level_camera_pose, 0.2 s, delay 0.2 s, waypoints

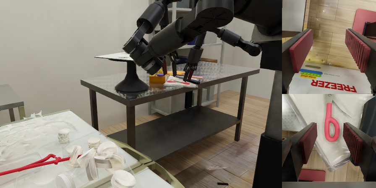R 311 342 1478, -20 96 21, 73 0 69, 41. L 143 224 1101, 16 97 18, 74 0 -67, 49. Camera 394, 0 29 96, 100 1 0
R578585619480596521573500569041 L536556525516597518574500433049

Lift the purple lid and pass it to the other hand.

R559575629462587531565501576062 L536556525515597518575500433050
